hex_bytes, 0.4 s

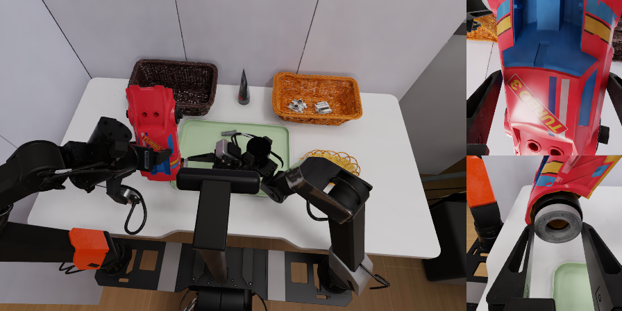R -108 635 322, -100 1 0, 0 2 100, 40. L -189 555 331, 34 67 66, -94 18 29, 90. Camera 799, 0 87 49, 100 -1 0

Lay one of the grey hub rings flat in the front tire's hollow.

8307FF815800800800B67800800800800800800777
